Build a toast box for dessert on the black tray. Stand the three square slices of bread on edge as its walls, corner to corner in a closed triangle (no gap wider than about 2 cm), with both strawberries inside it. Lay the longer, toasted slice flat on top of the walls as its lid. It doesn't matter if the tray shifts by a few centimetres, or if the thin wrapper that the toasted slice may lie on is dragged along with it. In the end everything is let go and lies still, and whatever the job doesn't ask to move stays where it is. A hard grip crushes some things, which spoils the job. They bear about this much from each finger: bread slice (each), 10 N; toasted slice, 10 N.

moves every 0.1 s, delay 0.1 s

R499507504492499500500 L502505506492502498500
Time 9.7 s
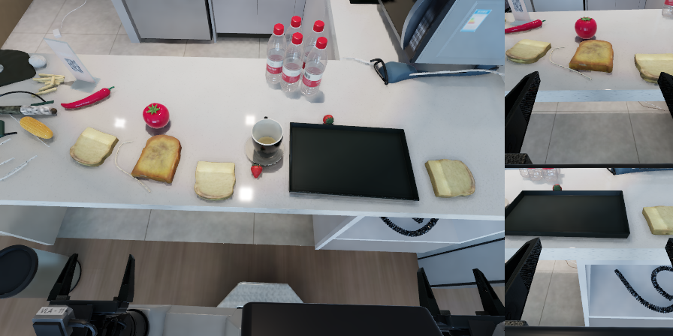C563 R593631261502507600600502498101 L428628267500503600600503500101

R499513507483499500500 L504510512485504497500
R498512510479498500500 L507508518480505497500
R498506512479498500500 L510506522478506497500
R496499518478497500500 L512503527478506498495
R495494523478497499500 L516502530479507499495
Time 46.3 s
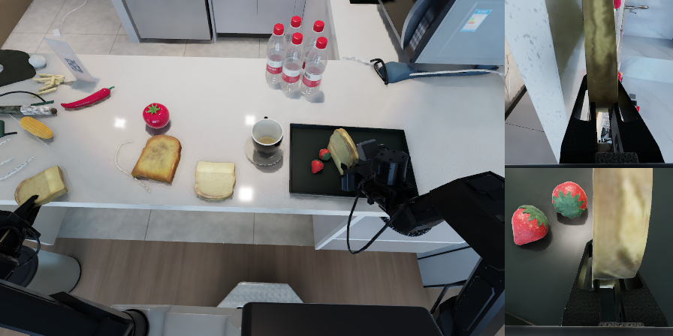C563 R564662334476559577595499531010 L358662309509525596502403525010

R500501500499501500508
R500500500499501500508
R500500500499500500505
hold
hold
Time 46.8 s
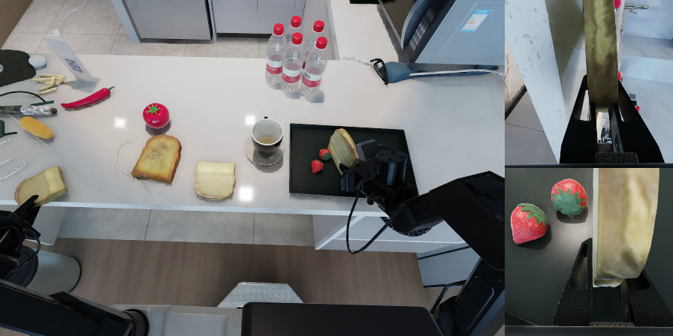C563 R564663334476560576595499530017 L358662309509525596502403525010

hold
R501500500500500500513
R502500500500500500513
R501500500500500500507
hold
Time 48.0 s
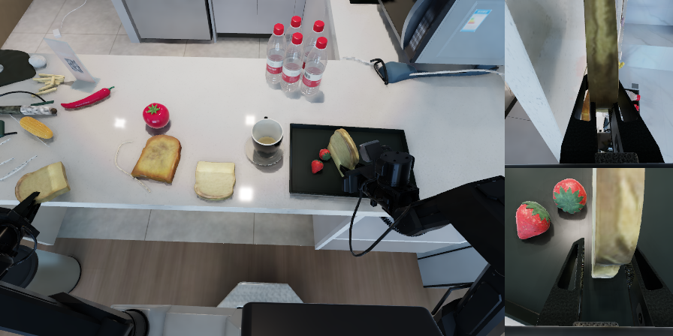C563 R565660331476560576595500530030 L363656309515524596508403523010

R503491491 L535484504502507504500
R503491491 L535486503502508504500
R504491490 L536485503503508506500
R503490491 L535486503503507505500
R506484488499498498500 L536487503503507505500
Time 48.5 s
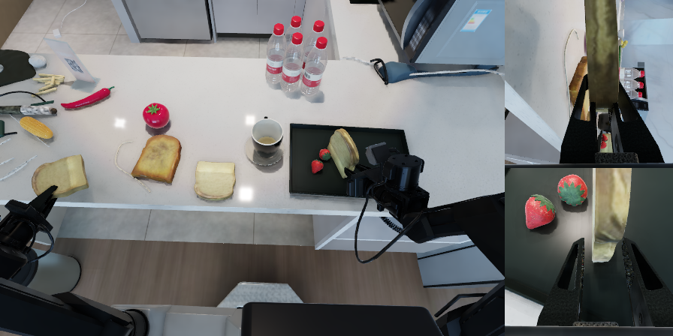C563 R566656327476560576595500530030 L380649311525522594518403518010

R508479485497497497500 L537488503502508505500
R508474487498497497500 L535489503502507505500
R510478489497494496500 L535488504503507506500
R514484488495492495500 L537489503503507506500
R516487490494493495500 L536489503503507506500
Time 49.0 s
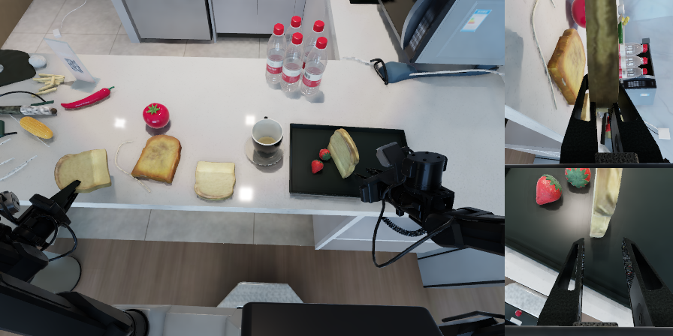C563 R570648319473569568591496540030 L398643312534521592529405510010

R517487490495492497500 L536489503503507506500
R518488489494491499500 L538489503503507506500
R519489489494493499500 L537490503502507506500
R519488490496493501500 L537490502503508506500
R519488489497492503500 L538490503503508507500
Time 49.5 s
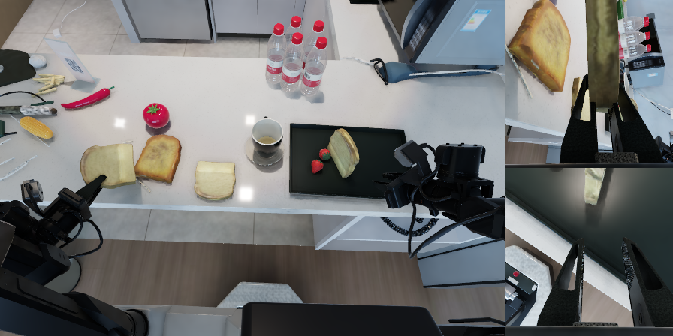C563 R577644313466576555584498554030 L414639314541521589538408504010

R520490489497494503500 L537491503503507507500
R519490489498494504500 L538490502503508507500
R519489488500494506500 L539490502503508507500
R519490489500495506500 L537490502504507507500
R520491489501497506500 L538490502504508508500
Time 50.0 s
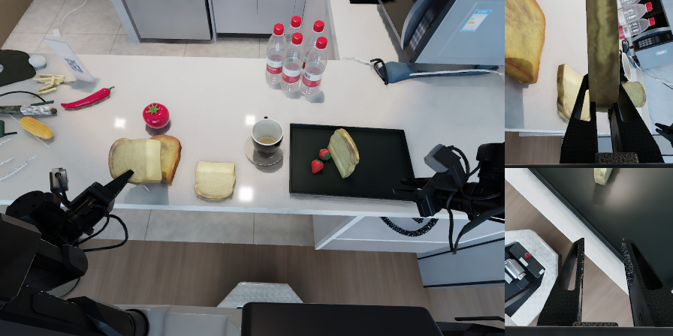C563 R585639306452574547575507566030 L431635315548522585548413496010

R520490489503497508500 L540492501503508508500
R519493489502498508500 L538490502503508507500
R520493489503500508500 L538489502504508508500
R519492488506500509500 L539490503504508508500
R519493488506501509500 L539490502504508508500
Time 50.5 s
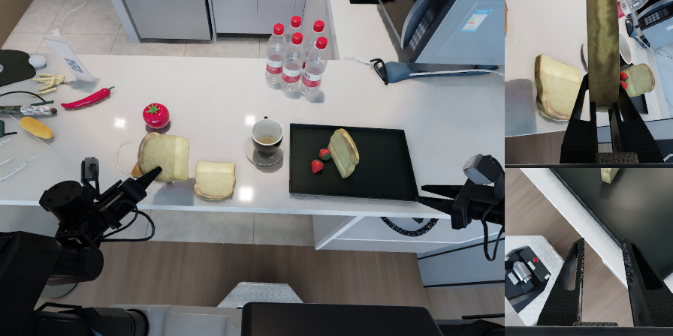C563 R593634300439563548568511572030 L448632316553526581559420487010

R519493488507503508500 L539491502503508508500
R520492488508504508500 L540491502503508508500
R519493488508504508500 L538490502504507508500
R518495489508506508500 L538492502503507508500
R518494490509507507500 L540492503503508509500
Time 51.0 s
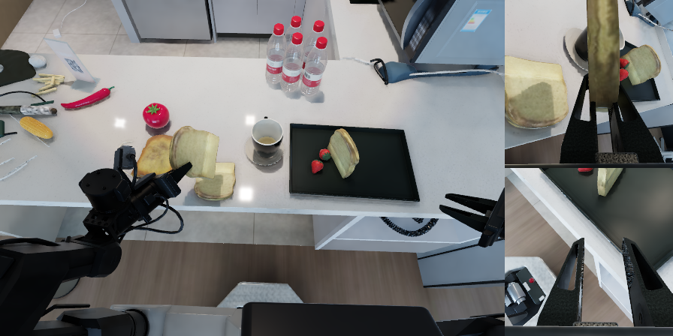C563 R603629293434543561570507571030 L467629318557531576569431477010

R516494489508507505500 L538493503502508509500
R516495489507508505500 L538494504502507509500
R515494489509509505500 L539497505502507509500
R515495490508509505500 L539498504501507509500
R509498494503505504500 L538501506501507510500
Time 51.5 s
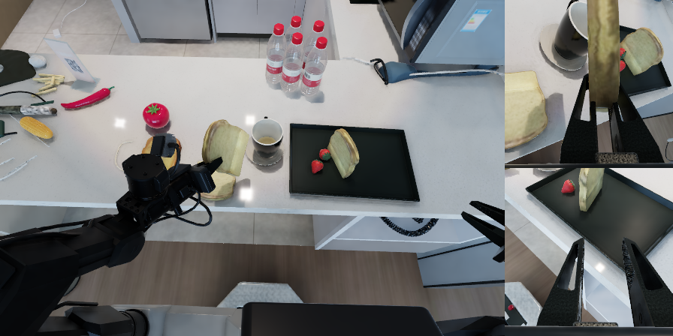C563 R609626288439529574577499564030 L483626319559536572575443467010

R503500498500502502500 L539501507501507510500
L537502508500507509500
L538504509500507510500
L538506511501506511500
L537507510501506511500
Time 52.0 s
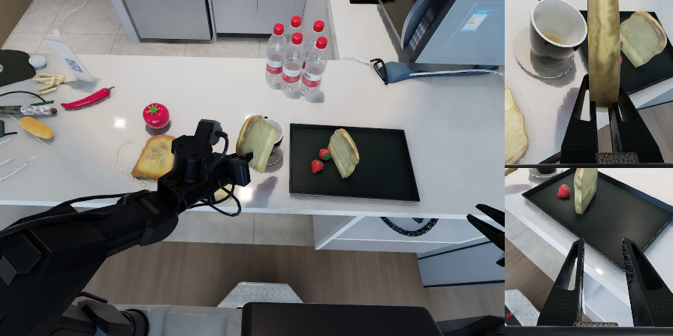C563 R611625287440526576579500562030 L502625323559545567580459457010

L535511512500507511500
L535514515499507511500
L532516516499506511500
L530520518500506512500
L528524521500506512500
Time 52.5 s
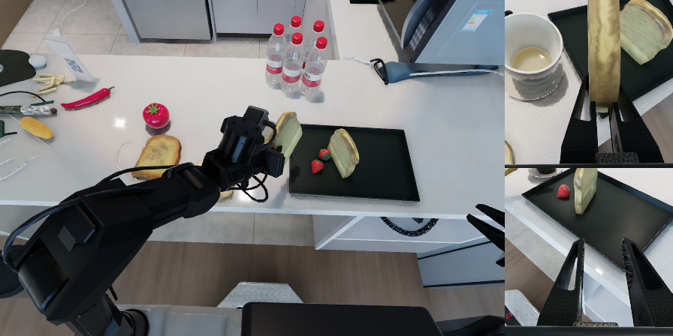C563 R611626287440526576579500562030 L516628329557553562581473448010

L526525521499505511500
L524529521499505512500
L523529521499506512500
L521528519499505510500
L514523514499503507500
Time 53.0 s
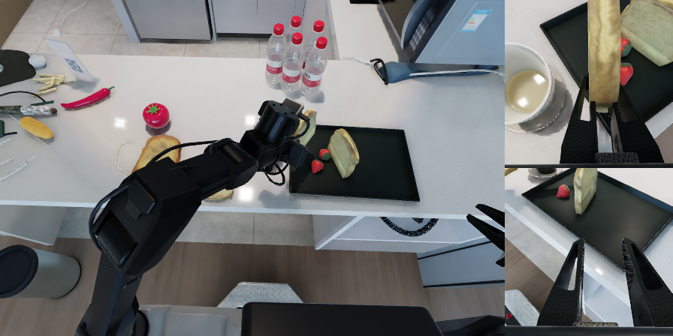C563 R611626287440526576579500562030 L527636338552562558579489440010

L512522507499503506500
L511520504499503506500
L511517502499503506500
L509516502499503505500
L507514501500502504500
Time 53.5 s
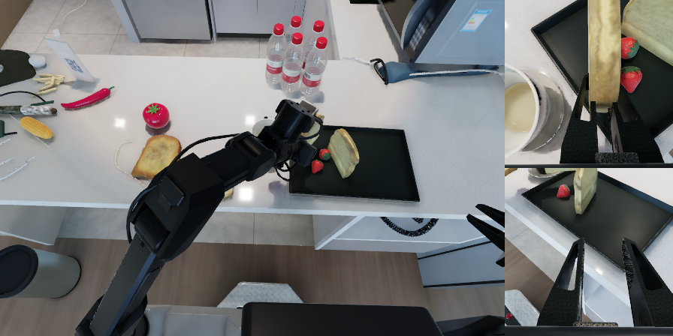C563 R611626287440526576579500562030 L533643341549567556577496437010

L505512501500501503500
L505511500499502503500
L505510501499502503500
L505510502500502503500
L504509501
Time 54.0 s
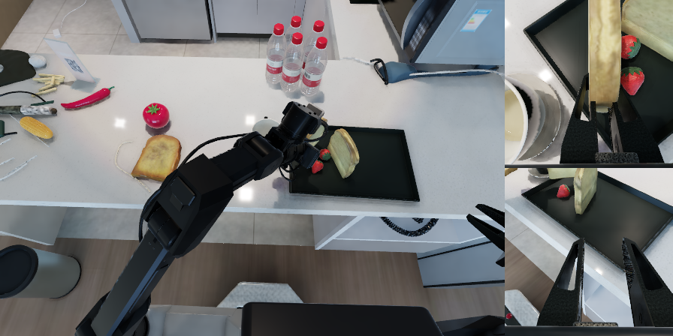C563 R611626287440526576579500562030 L535646342548569555576499435010

L502507500
L501504500
L500503499
L500502499
hold
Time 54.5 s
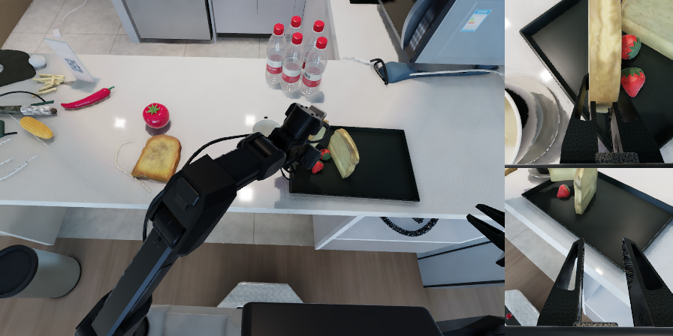C563 R611626287440526576579500562030 L536648342547570554575500434010

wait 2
L503504499
L507507497
L509508496
L509507496
L506504498499500500500
L504504499
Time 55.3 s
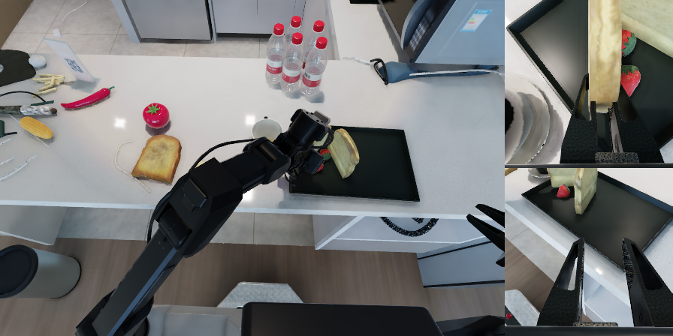C563 R611625287440526576579500562030 L539651340547570553575501434010

L502505499
L501505499
L501504500
L501504500
L500504500
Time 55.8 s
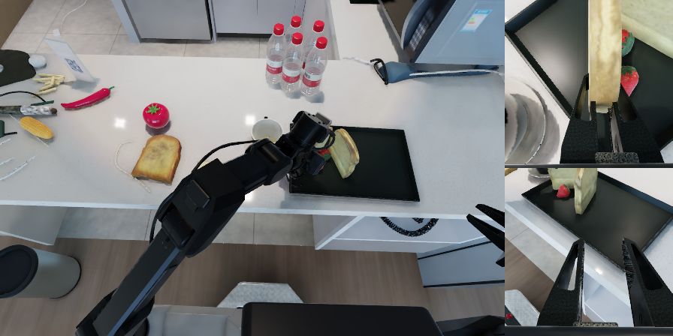C563 R611625287440526576579500562030 L539652340547571553575501434010

L500504499
L500503499
hold
L500501500500500500508
L500501500500500500508
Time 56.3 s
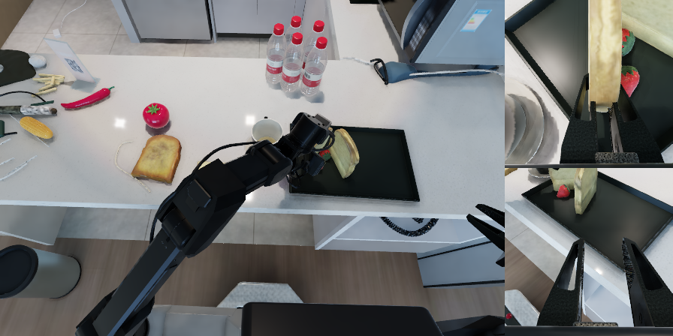C563 R611625287440526576579500562030 L540653340547570553575501434012

L500501500500500500505
hold
hold
hold
L500500501500500500512
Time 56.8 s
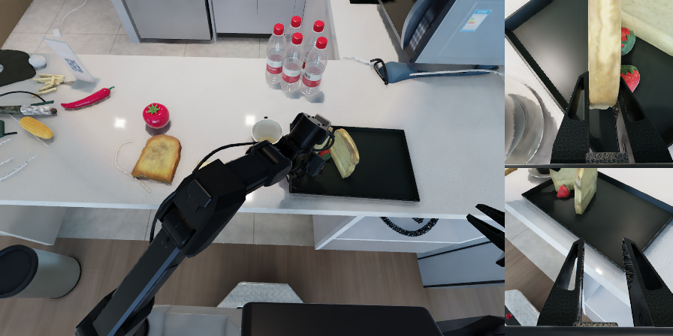C563 R611625287440526576579500562030 L540653340547570553575501434018

L499500501500500500512
L499500501500500500507
hold
hold
hold
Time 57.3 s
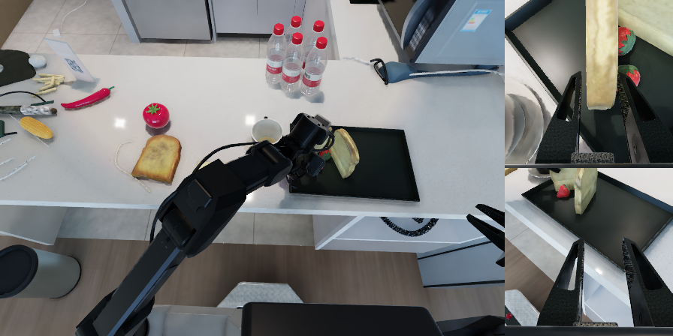C563 R611625287440526576579500562030 L540654340547571553575501434030

R491492502495495500506 L496494497
R482483505491490499506 L493487493
R472487508492488496508 L491481491
R467497509493489495505 L492477492
R465504508494489494508 L492477491
R464506507494490494506 L492478491
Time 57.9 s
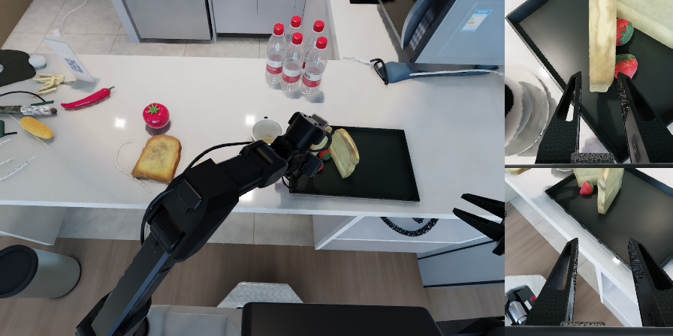C563 R600622291432538563570509571041 L536649337546571553575501434030

R466506507494491495508 L487473488
R468506506495491495505 L483468485500501500500
R477505505496493496500 L485471487
R475505505496494495506 L480477489500501500500
R470507507495494494506 L473486488498502501500
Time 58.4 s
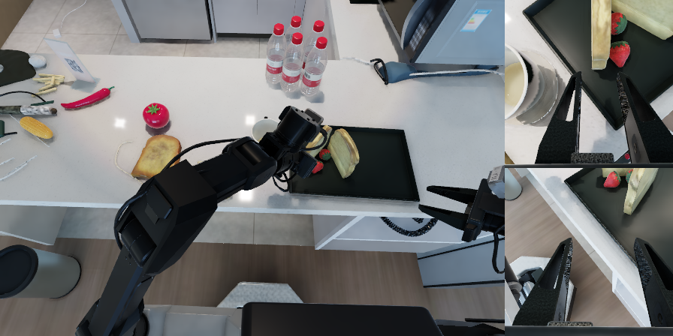C563 R587625295429550549562513577051 L530639332547571552574501433030

R464507507496493494508 L467490488497502501500
R464507507495493494505 L464489489498502500500
R464507507495493493507 L465489489
R465507508496494493505 L465489489500501499500
R465507509497495493508 L466489488499502498500
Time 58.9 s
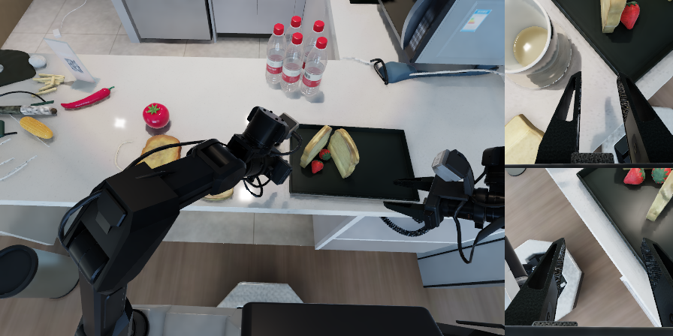C563 R571629299431562538558515580062 L515637325547575546571499430030

R465508509497495493506 L465489488499502497500
R464508509497496493508 L465489489500501497500
R465508509498497493505 L465490489501501497500
R464508509499497493508 L466490489501501496500
R464508509499497493506 L465491489501500496500
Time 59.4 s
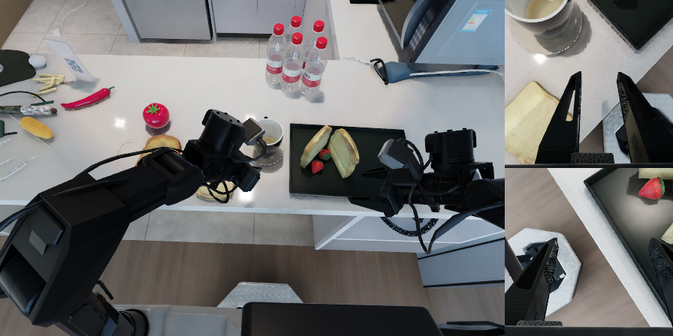C563 R555633304439572532557512581074 L500635320552574542568495426030

R464508509499498494500 L464491489502500496500
R465508510500499494500 L465491488502500495500
R465508510501499494500 L465491488503499495500
R464508509501499495500 L465491489504499495500
R464508509501500495500 L465492488504499495500
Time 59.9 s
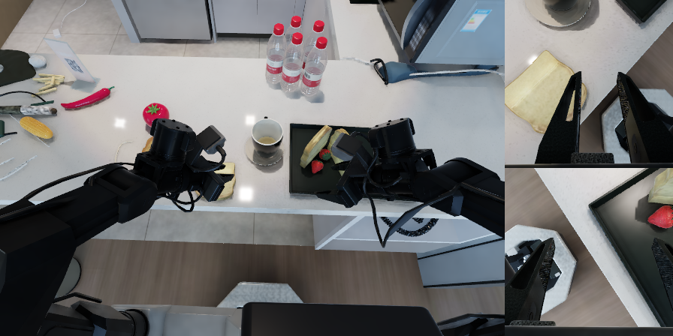C563 R540636309447579532558506581079 L484633314558570542566491425030

R464509509502501495500 L465492489504498494500
R464509509502501496500 L465492489505498494500
R464509509503501496500 L465492489505498495500
R464509510504501497500 L464493488506497495500
R463509509504501498500 L465493489507497494500
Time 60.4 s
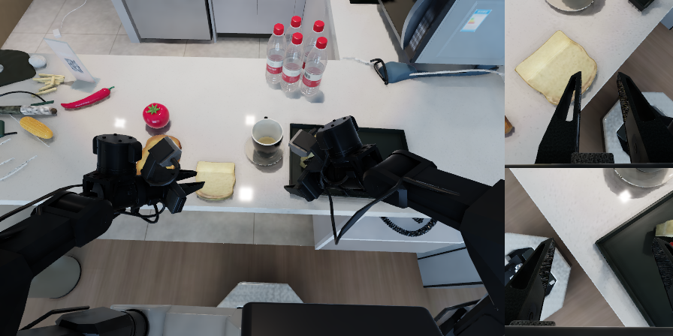C563 R522640315455581538562498579079 L467630308565560547565489424030

R464509509504502499500 L465494488507496494500
R464509509504502499500 L464494489507495495500
R465509509504503500500 L464494489508495495500
R464509509504503500500 L464495489508495495500
R464509509505503501500 L464496489508494496500
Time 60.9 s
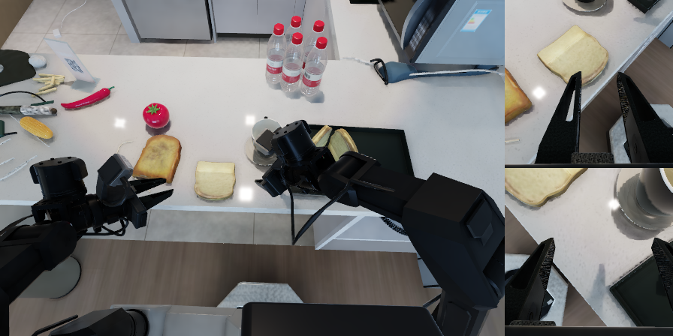C563 R507643320458579545566492575079 L453628303569547554565491425030

R464510508505503502500 L464496489508493496500
R465510508504503503500 L465496489508493496500
R464510509504503504500 L465497489508492496500
R464509509505503505500 L465497489508491495500
R464510508505503505500 L464499489508491495500
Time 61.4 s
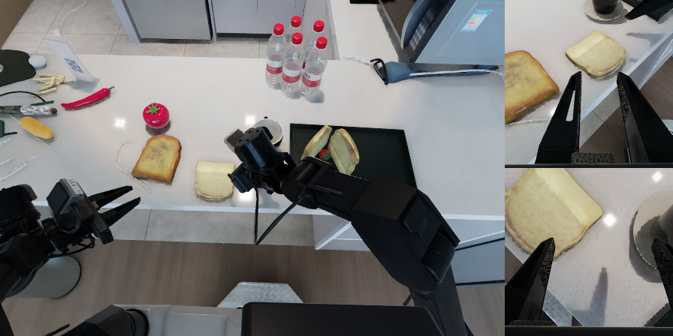C563 R491647325457572555572490569079 L437625297568532566570499429030

R465510508504503505500 L476500495504494496500
R465510509504503506500 L487501501498495496500
R478507505502501504500 L496501501
R481508504501501504500
R481508505502502505500
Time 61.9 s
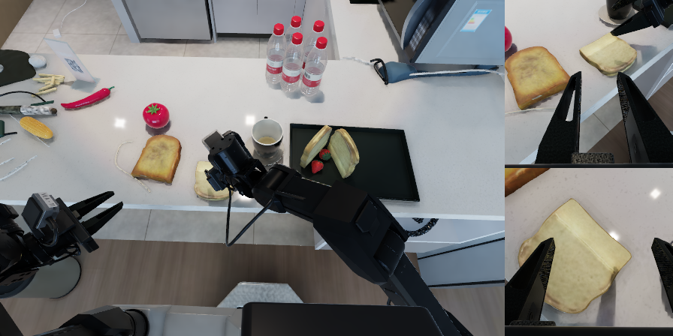C563 R476651329454565561576493565079 L430625295564526572575499433030

R479505505503502505500
R486509501
R490510501500501502500
R493509501500501503500
R494510502501501503500
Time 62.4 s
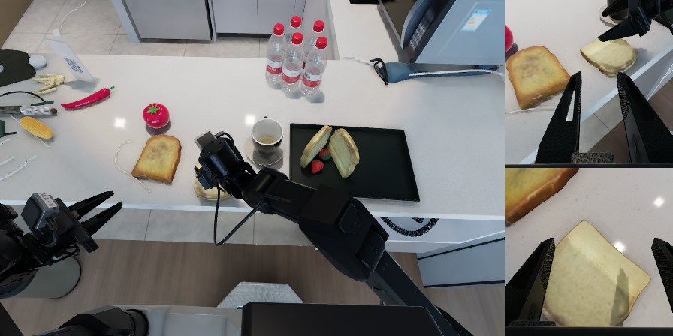C563 R470652331451560564578497563079 L429625295564526572575499434030

R495511500
R495512499500500501500
R495511499500500502500
R495510500500501502500
R496509500
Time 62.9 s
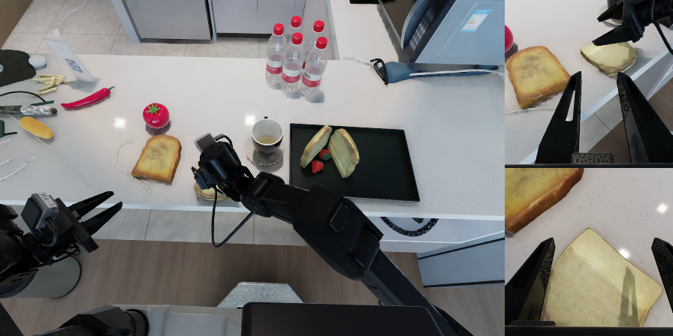C563 R468655332449556565579500561079 L429625295564526572575499434030

R497507499
R498503499
R499502499
R499502499
R500502499
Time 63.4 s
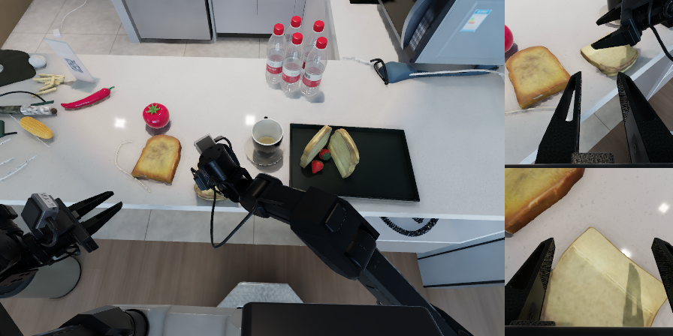C563 R467657332449556565579500561079 L429625295564526572575499434030

R500502499
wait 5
R493506504
R487511509
R488518510
R492521509
R497519505
R500518502
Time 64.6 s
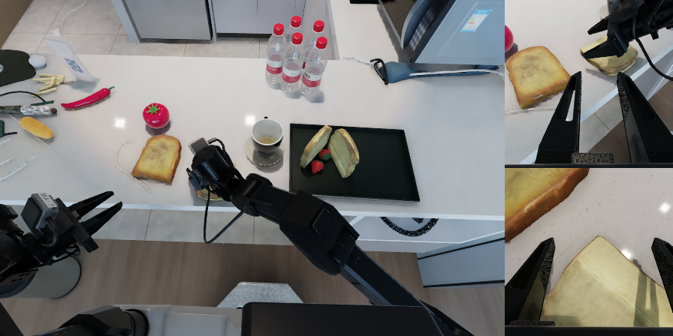C563 R462663335450557565579500561079 L429625295564526572575499434030

R505512497
R508508492
R512504485496500497500
R513498480493500495500
R514498472490499492500
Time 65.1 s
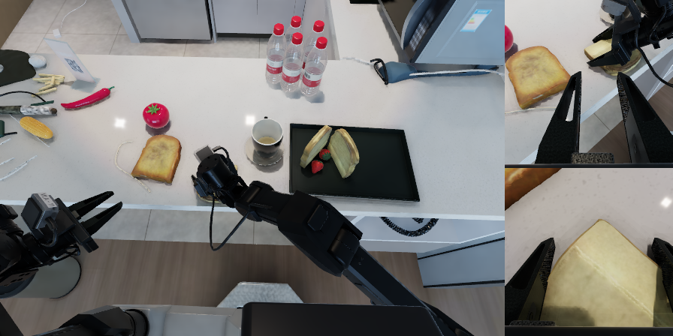C563 R465669332451559564579500561079 L429625295564526572575499434030

R515499467488499490500
R513498471489499490500
R510497476490499492500
R506496486495500496500
R503497493
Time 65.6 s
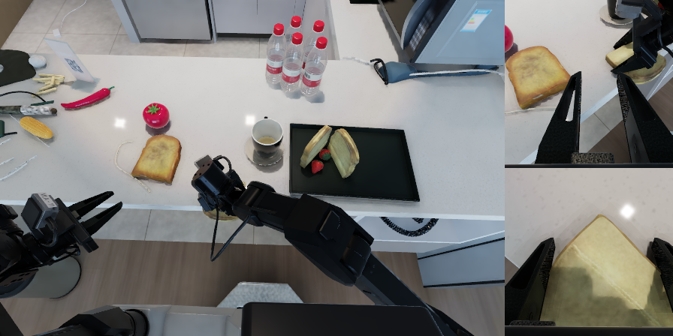C563 R471670319461576551579500561079 L429625295564526572575499434030

R499486500
R497475504
R497468504507497497500
R500470501513494492500
R506479491512493490500
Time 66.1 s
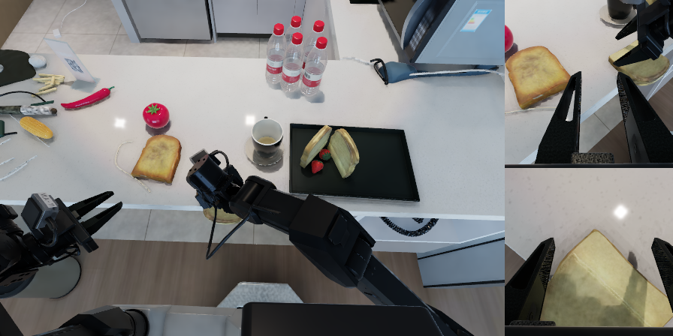C563 R472661319465575556577488563079 L429625295564526572575499434030

R508484487510494492500
R510488489509495494500
R506494494505497497500
R506496494504498497500
R506496495505498497500
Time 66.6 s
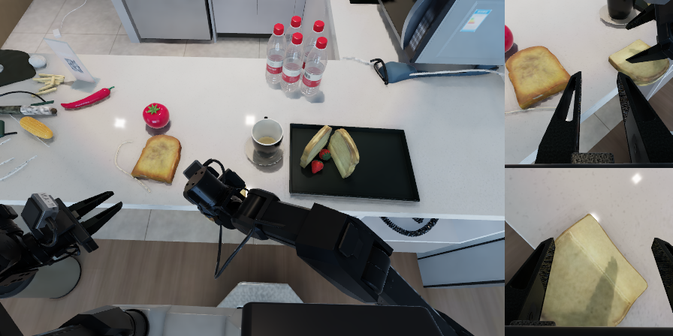C563 R475657315469571563570472566079 L429625295564526572575499434030

R505495493504497497500
R505495494504497497500
R505495495505498497500
R505495495505498497500
R504496495503498498500
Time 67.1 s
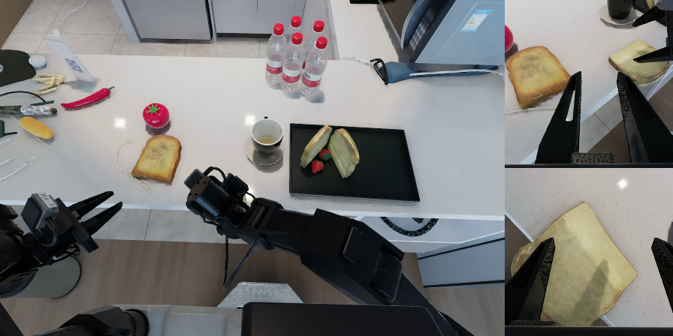C563 R478656312470568567566464566079 L429625295564526572575499434030

R502497498
R501497500
R500497500
R500497500
R500496501
R500496500
R500497500
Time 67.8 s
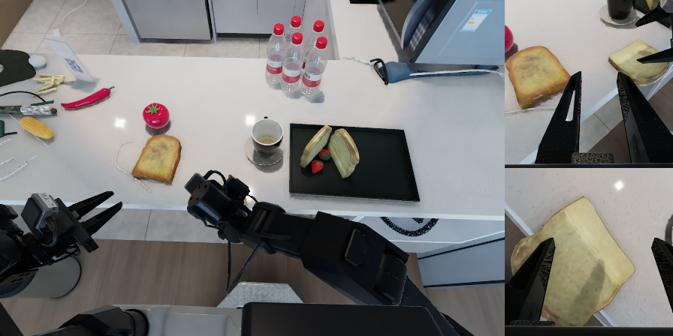C563 R478655311471568568564462566079 L429625295564526572575499434030

hold
hold
hold
R502494495506496496495
R504488489512492493495
R504490480514491492494
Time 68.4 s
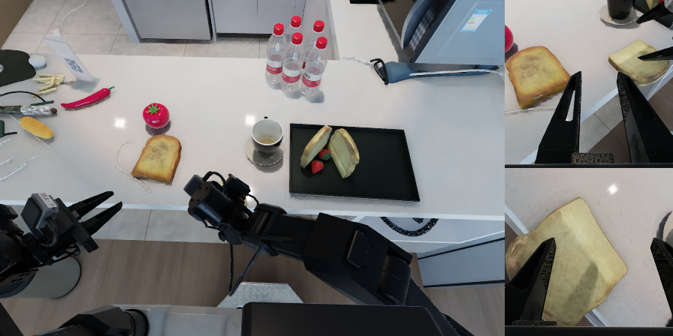C563 R479654311471564571560455566076 L429625295564526572575499434030

R506495477514491491494
R507504476514492490494
R508508477514493490494
R508511477513493490494
R508512477514493489494
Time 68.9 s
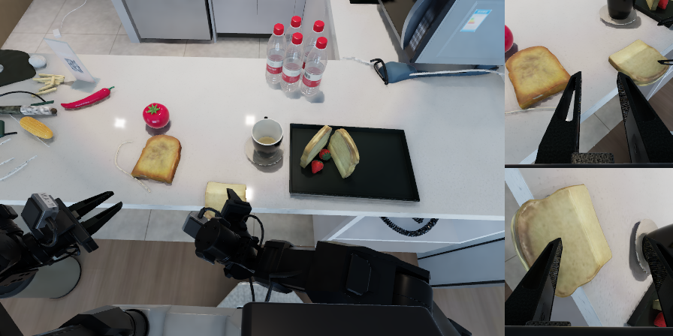C563 R482653301470549582541429558065 L429625295564526572575499434030

R507514478514494489494
R506518478513495489494
R506524481513495488494
R506527482514495487494
R506529485514497486494
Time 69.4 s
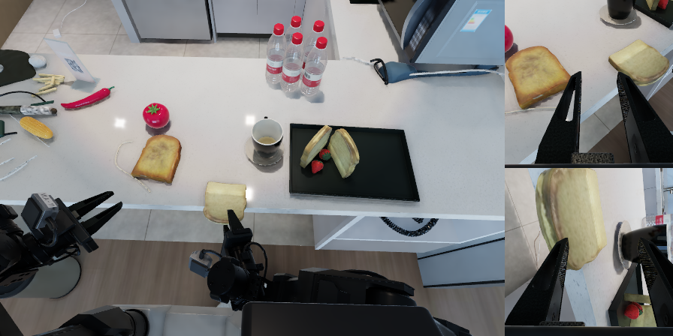C563 R485658292470532590520410539055 L429625295564526572575499434030

R505531487513497486494
R502530495513498487494
R501528502513499487494
R497519512507500492494
R494510519501500498495
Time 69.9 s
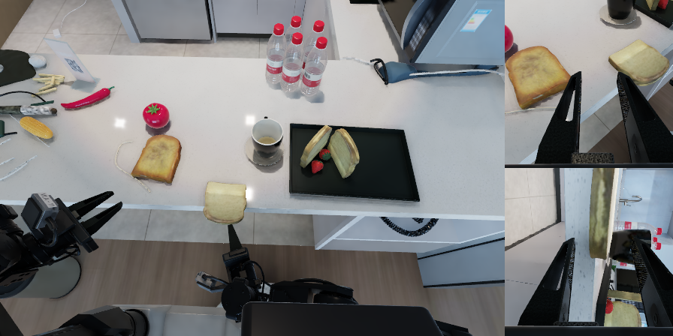C563 R486672289472518594493402517043 L429625295564526572575499434030

R493500526
R494500527
R495501525
R495502522
R497503517
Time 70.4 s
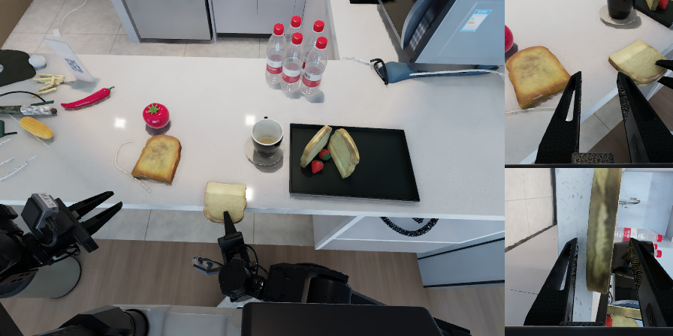C563 R482670300472517594495402517040 L429625295564526572575499434030

R498501510500501500495
R500498505500501499495
R500497502500500499494
R500496502
R500495502500500500494
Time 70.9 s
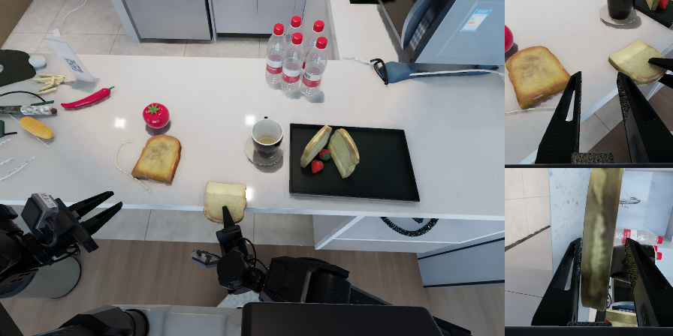C563 R482669302472517594495402517034 L429625295564526572575499434030

R501494502500500500494
R501495502500500500494
R501496502499500499495
R500497502499500499494
R500496502500500500494
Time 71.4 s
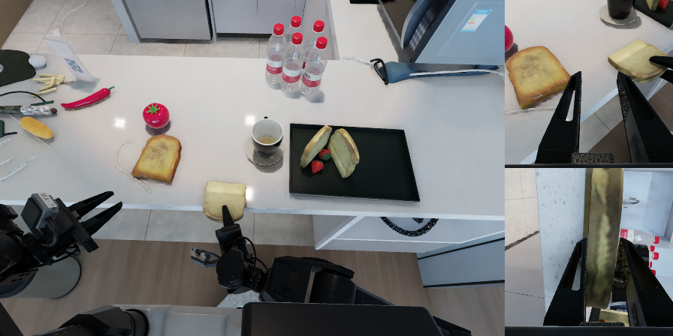C563 R482667302472518594494402517022 L429625295564526572575499434030

R500498502500500500494
R501499502500501500494
R501499502500501500494
R500499502500500500494
R500499502500500500495
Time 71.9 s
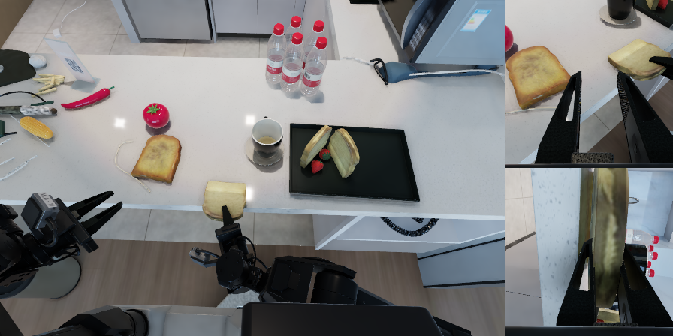C563 R482666302472517594495402517012 L429625295564526572575499434030

R501499502
R501499502
hold
hold
hold
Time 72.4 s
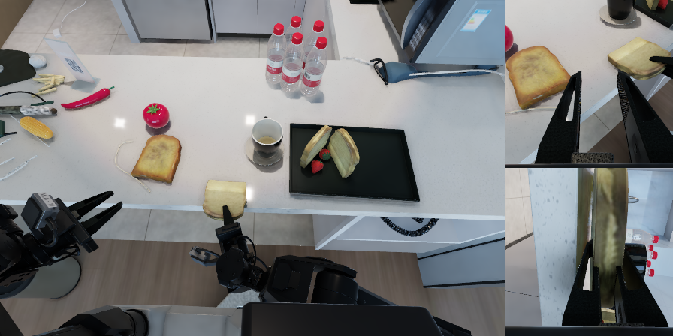C563 R482666302472517595495402517010 L429625295564526572575499434030

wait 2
R504486501495499498500 L500493500498495500507
R508472502490498496500 L499487500495489499507
R509463503490499497500 L501483498498490501500
R516466505490500498500 L501494497499490502509
R523472506488500497500 L499507498496488501508
R524476508489500497500 L500512498496490500500
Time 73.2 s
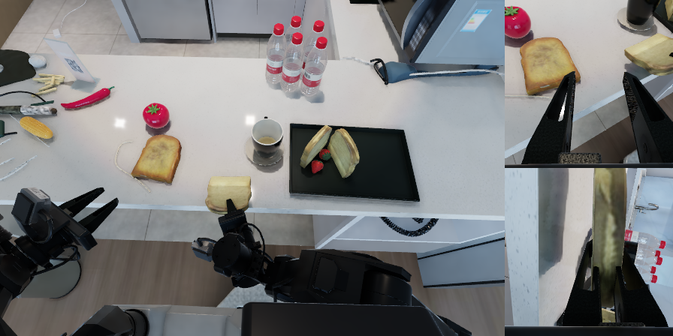C563 R487655303471535589488406533009 L427623296550531581586491450042

R526476509489501499500 L499512505496488499508
R529481508487501499500 L497515511493484498508
R531483510486502499500 L500515514493485499512
R531483511486502500500 L501514515493486498508
R531486511486503501500 L502514517493486498512
